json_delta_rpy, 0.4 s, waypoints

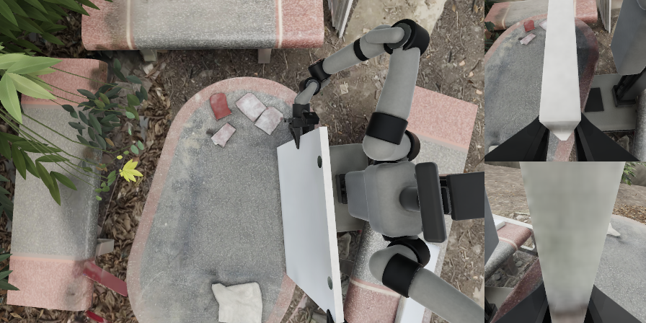R 215 -186 292, 5 98 -21, 99 -3 13, 21. L 205 294 446, 5 -81 -58, -99 3 -14, 21. Camera 419 -88 1390, -1 -6 -100, -100 9 0

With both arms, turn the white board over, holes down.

{"right": {"position": {"x": -13.2, "y": 8.7, "z": 4.0}, "rotation": {"roll": 2.0, "pitch": 2.7, "yaw": -0.1}, "grip": 0.00}, "left": {"position": {"x": -3.8, "y": 2.6, "z": 1.2}, "rotation": {"roll": 0.4, "pitch": 3.6, "yaw": 0.3}, "grip": 0.00}}
